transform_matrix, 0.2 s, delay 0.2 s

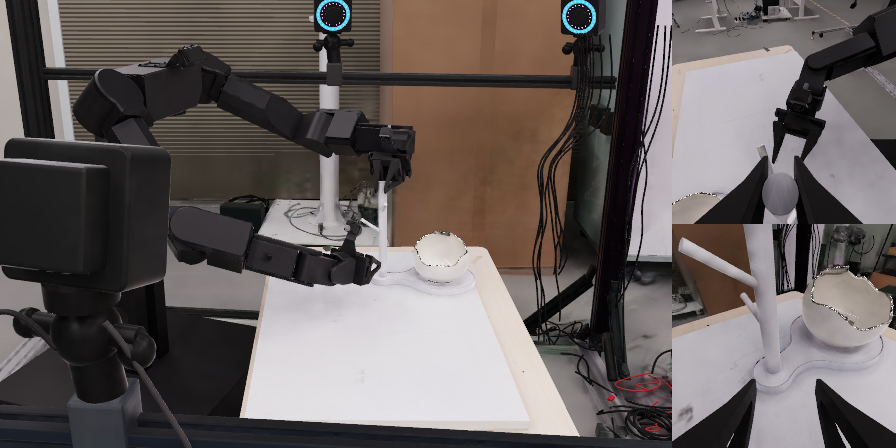R 565 -32 98, 32 92 -22, 95 -33 0, 45. L 569 36 263, 2 -90 -44, -100 -2 -2, 19. Camera 1081 -1664 819, -32 88 -34, 94 34 0
right matrix: 0.075 0.945 0.317 0.565 0.208 -0.326 0.922 -0.032 0.975 -0.003 -0.221 0.098; gripper: 0.045
left matrix: -0.011 -1.000 0.024 0.569 -0.439 -0.016 -0.898 0.036 0.898 -0.020 -0.439 0.263; gripper: 0.019

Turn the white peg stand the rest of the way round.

right matrix: 0.168 0.822 0.545 0.492 0.248 -0.570 0.784 -0.077 0.954 0.004 -0.299 0.142; gripper: 0.046
left matrix: 0.109 -0.954 0.280 0.583 -0.425 -0.299 -0.854 0.018 0.898 -0.026 -0.438 0.267; gripper: 0.000
